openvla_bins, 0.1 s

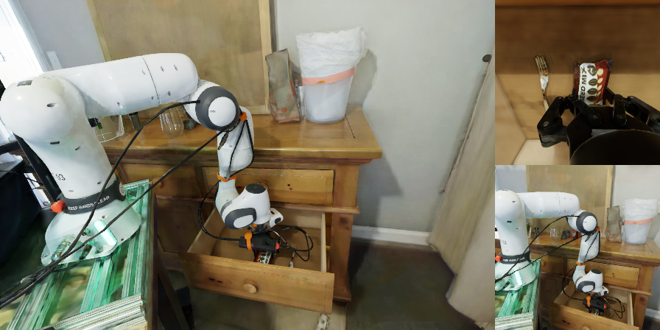R 71 374 995, 12 86 50, -96 -3 28, 70. Camera 354, -11 -87 -47

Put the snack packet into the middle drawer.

128 128 128 128 128 128 203
